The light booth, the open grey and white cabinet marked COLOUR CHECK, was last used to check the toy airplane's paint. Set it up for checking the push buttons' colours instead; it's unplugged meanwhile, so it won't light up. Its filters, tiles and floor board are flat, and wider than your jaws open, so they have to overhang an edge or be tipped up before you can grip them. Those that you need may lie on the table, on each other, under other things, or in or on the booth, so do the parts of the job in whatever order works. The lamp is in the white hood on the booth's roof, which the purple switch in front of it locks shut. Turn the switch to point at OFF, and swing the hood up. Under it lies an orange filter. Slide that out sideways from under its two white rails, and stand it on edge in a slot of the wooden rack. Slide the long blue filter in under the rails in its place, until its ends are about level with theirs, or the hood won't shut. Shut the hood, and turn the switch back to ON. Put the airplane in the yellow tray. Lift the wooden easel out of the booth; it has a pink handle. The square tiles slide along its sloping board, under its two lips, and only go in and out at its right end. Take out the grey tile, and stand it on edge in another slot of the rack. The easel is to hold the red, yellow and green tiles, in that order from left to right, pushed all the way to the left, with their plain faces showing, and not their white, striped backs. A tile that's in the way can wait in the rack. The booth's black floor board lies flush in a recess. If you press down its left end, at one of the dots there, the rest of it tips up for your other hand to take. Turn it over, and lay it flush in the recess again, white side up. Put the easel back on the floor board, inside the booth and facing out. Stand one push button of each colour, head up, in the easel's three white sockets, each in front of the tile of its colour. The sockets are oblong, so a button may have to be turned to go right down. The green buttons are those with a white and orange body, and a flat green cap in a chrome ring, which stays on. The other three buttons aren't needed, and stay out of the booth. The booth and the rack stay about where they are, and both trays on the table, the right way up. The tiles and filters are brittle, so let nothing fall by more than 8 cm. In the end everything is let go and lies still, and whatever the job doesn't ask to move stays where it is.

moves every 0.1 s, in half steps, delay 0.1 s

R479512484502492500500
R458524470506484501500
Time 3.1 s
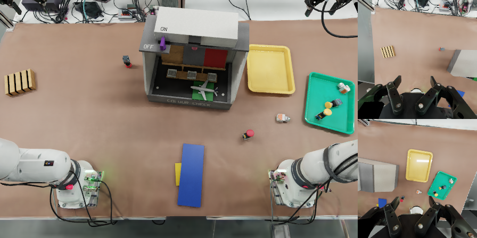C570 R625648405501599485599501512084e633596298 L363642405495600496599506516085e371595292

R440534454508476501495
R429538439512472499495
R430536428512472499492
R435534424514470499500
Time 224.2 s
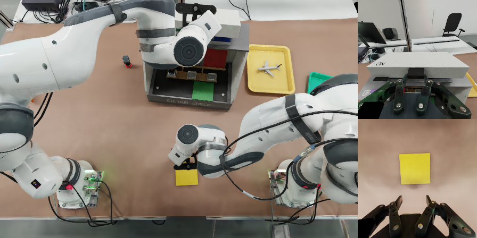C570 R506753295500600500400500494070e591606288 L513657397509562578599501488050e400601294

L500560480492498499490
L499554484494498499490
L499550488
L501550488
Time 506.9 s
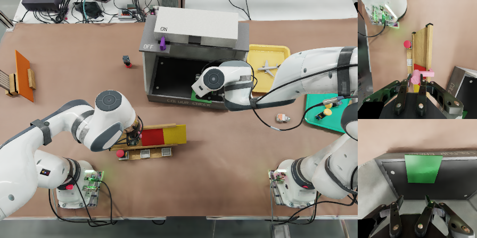C570 R535724388510584554401504512066e608601299 L452715310501600500491500600026e374605227

R467514535507498507500 L502520500
R467510531507500507500 L502520500
R469508531507500509500 L502520500
R469508531507500509500 L502520500
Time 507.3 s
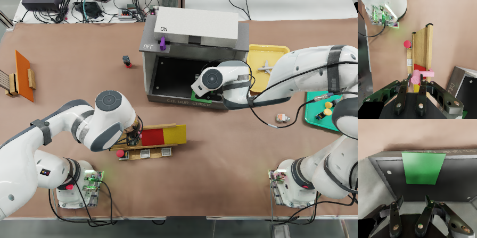C570 R535728390510584554401504512066e606603301 L452715310501600500491500600026e374605227

R469508531507498509500 L502520500
R471506530507498507500 L502520500
R470502525507498507500 L502520500
R470498523507500507500 L502520500
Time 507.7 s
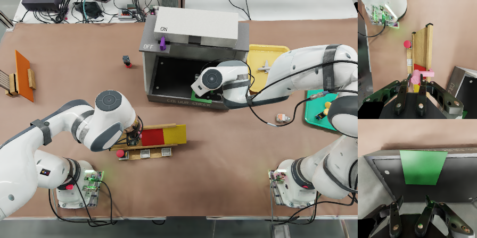C570 R535730392510584554401504512066e605604302 L452715310501600500491500600026e374605227

R470494521507500509500 L502520500
R470494519507500509500 L502520500
R470494519507498509500 L502520500
R474496516505500507500 L502520500
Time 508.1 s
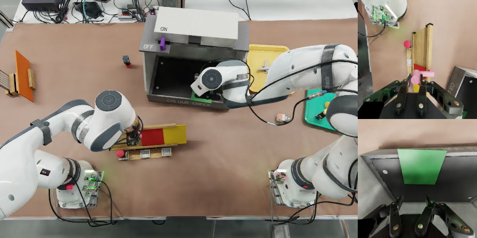C570 R533729393508583555401502512066e605604303 L452715310501600500491500600026e374605227

R483498511 L502520500
R490500505 L502520500
R496500502 L502520500
L502520500
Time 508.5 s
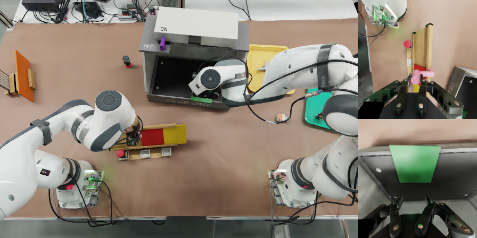C570 R531729394507582557401500512066e603605304 L452715310501600500491500600026e374605227

L502520500
R502498498 L502520500
L502520500
L502520500
L502520500
L502520500
L502520500
L502520500
R502514500 L502520500
R502530502500504500500 L502520500
R500544504500506500500 L502520500
R499554506498508498500 L502520500
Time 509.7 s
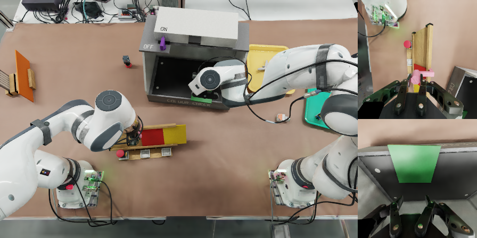C570 R531732394508582557401500514066e602606305 L452715310501600500491500600026e374605227

R495548508498506498500 L502520500
R491540511 L502520500
R491532513502504500500 L502520500
R493526511 L502520500
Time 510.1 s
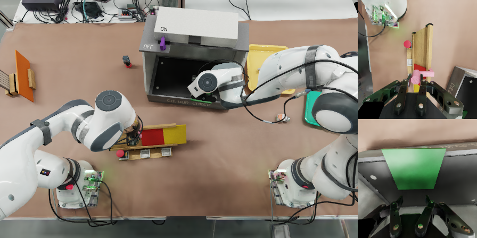C570 R531738394509582556401500516066e600608307 L452715310501600500491500600026e374605227

R493522509 L502520500
R493520505 L502520500
R493518505 L502520500
R495516506 L502520500
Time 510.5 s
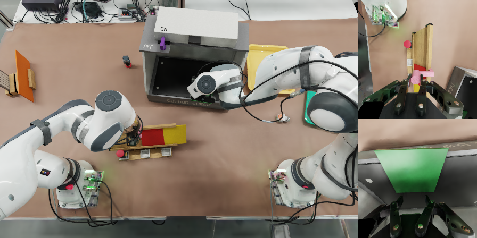C570 R531740394510582556401500516066e598610307 L452715310501600500491500600026e374605227

R495516506 L502520500
R495518506 L502520500
R493514505 L502520500
R493512505 L502520500
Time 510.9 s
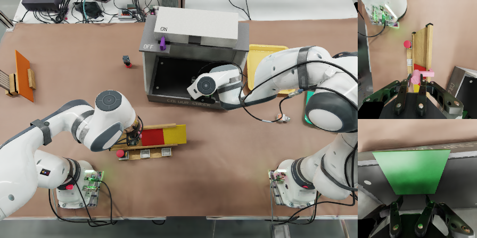C570 R531741394510582556401500516066e598610308 L452715310501600500491500600026e374605227

R493508505 L502520500
R495506506 L502520500
R495506506 L502520500
R495506508 L502520500
R495506506 L502520500
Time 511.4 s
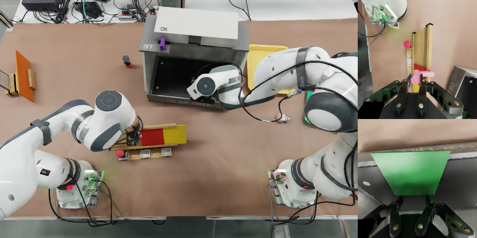C570 R531741394510582556401500517066e597611308 L452715310501600500491500600026e374605227

R496506504 L502520500
R498504502 L502520500
L502520500
L502520500
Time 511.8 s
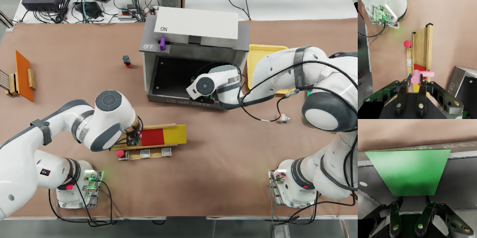C570 R530742395510582557401500517066e597611308 L452715310501600500491500600026e374605227

L502520500
L502520500
R502496500 L502520500
R502492500 L502520500
R502492500 L502520500
R500492498 L502520500
R501494490 L502520500
R500494482 L502520500
R498494476 L502520500
R499494470498498500500 L502520500
R501494468 L502520500
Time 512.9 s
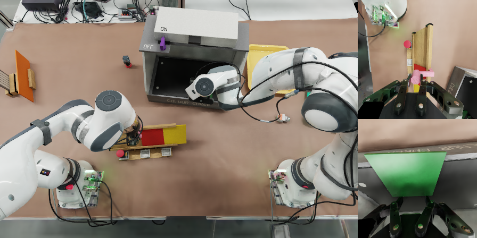C570 R528742393509582557401499516066e596611308 L452715310501600500491500600026e374605227

R503496464498496498500 L502520500
R507496468 L502520500
R509494465 L502520500
R509494465498496500500 L502520500
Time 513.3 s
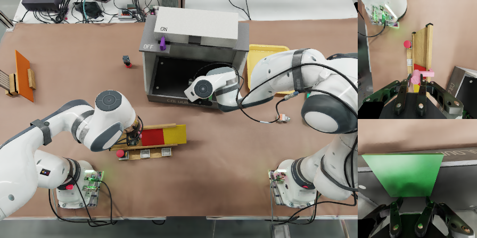C570 R527742392508582557401500514066e596611307 L452715310501600500491500600026e374605227

R511494463 L502520500
R512494459 L502520500
R512494455498498500500 L502520500
R512494455 L502520500
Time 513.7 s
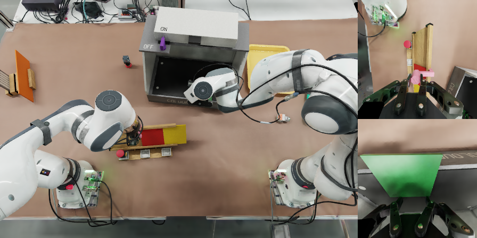C570 R526742390507581558401500512066e595611307 L452715310501600500491500600026e374605227

R514494459 L502520500
R515494465 L502520500
R519494470 L502520500
R519494472 L502520500
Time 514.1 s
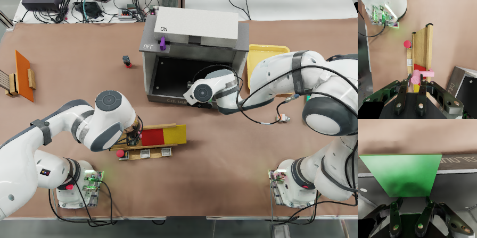C570 R525742389506581558401499512066e596610306 L452715310501600500491500600026e374605227

R519494472 L502520500
R519494472 L502520500
R518494474 L502520500
R514494481 L502520500
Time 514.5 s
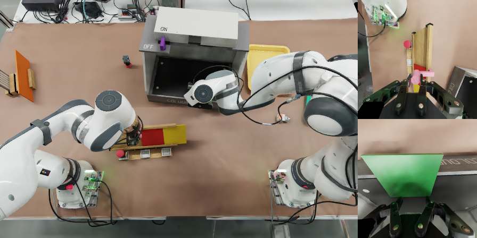C570 R527742387507582557401500512066e596610305 L452715310501600500491500600026e374605227

R509494491 L502520500
R504494500 L502520500
R499496506 L502520500
R497498510 L502520500
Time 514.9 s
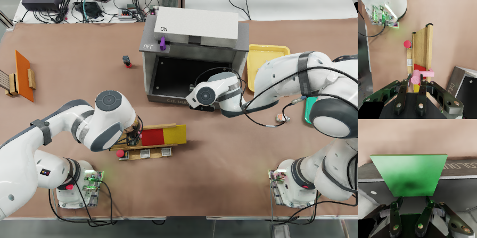C570 R528741384507582557401500512066e598608304 L452715310501600500491500600026e374605227

R497498510 L502520500
R497498510 L502520500
R497498508 L502520500
R495498508 L502520500
R493500505 L502520500
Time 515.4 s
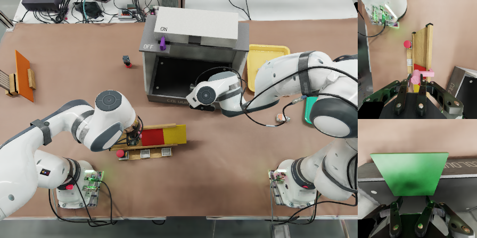C570 R528741385507582557401500512066e598608304 L452715310501600500490500600026e374605227

R496500504 L502520500
R496502502 L502520500
R498504502 L502520500
R498504502 L502520500
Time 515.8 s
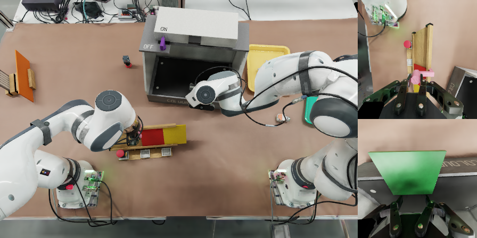C570 R528741385507582557401499513066e598608304 L452715310501600500490500600026e374605227

R500506502 L502520500
R500506502 L502520500
R500506500 L502520500
R498506500 L502520500
R498506502 L502520500
R498504502 L502520500
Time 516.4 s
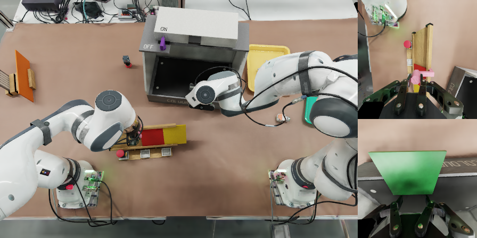C570 R528741385507582557401500512066e598608304 L452715310501600500490500600026e374605227

L502520500
L502520500
L502520500
L502520500
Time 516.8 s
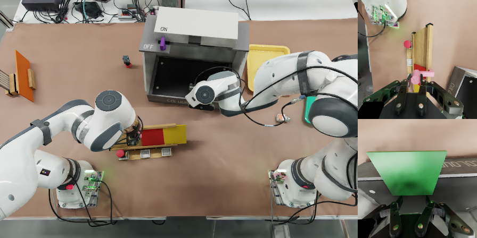C570 R528741386507582557401500512066e597609305 L452715310501600500490500600026e374605227

L502520500
R502482504 L502520500
R501464508 L502520500
R501440494 L502520500
R504418480 L502520500
R508404459502496496500 L502520500
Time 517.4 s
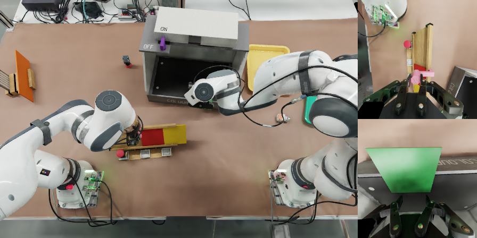C570 R526736386507582556401500512066e599607302 L452715310501600500490500600026e374605227

R511398443505494492500 L502520500
R521416426512486481500 L502520500
R530438416516480473500 L502520500
R534460413519476466494 L502520500
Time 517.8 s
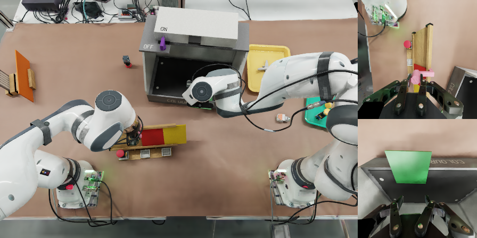C570 R525725378511579560401509506066e603603297 L452715310501600500490500600026e374605227

R536472417523472462494 L502520500
R535476425526470460490 L502520500
R532476431528468460500 L502520500
R532478435527468462491 L502520500
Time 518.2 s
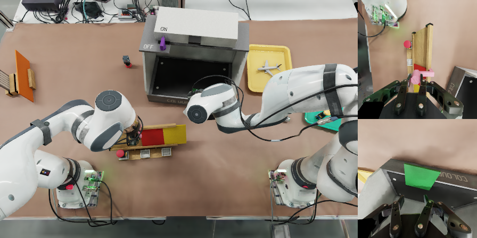C570 R528725366518570570405530494055e602601291 L452715310501600500490500600026e374605227

R530478436527466462495 L502520500
R528478438527466462491 L502520500
R525480440527466462495 L502520500
R523484442527466462492 L502520500
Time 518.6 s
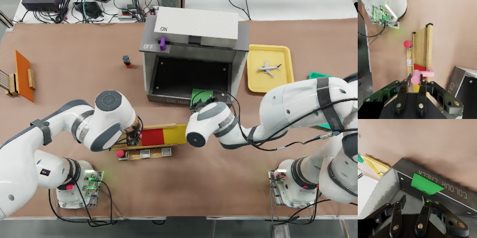C570 R531725356520558579415550485046e601601287 L452715310501600500490500600026e374605227

R519490445527464462500 L502520500
R515496449527464462492 L502520500
R512504451527464462495 L502520500
R506510454527464462492 L502520500
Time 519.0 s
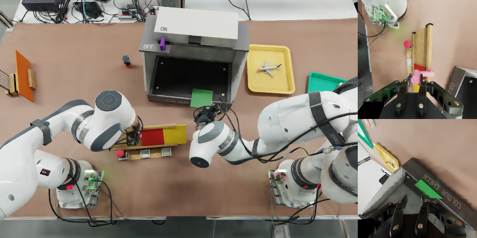C570 R533724349518546587428566480038e598602284 L452715310501600500490500600026e374605227

R502514456527464462500 L502520500
R498516460527464462494 L502520500
R495518461527464462500 L502520500
R493520465529464462500 L502520500
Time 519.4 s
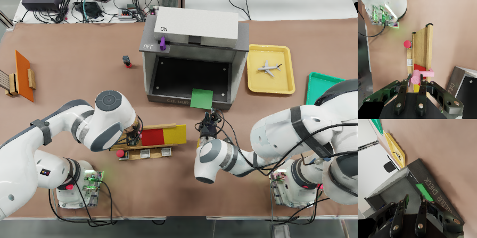C570 R534728342512532594446582479031e592606282 L452715310501600500490500600026e374605227

R491522469529464464500 L502520500
R488524473529464464500 L502520500
R484528476527462464500 L502520500
R482528482527462462500 L502520500
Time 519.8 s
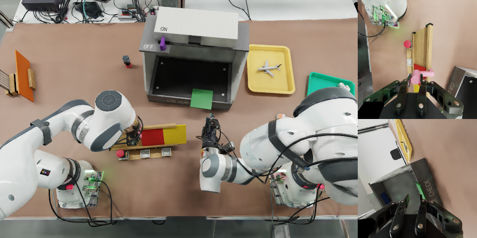C570 R534732338503519598467593484031e583612280 L452715310501600500490500600026e374605227

R481530486527462462500 L502520500
R481532492527464462500e446552497 L502520500
R478534496527464464500e448556497 L502520500
R477528514523470472500 L502520500
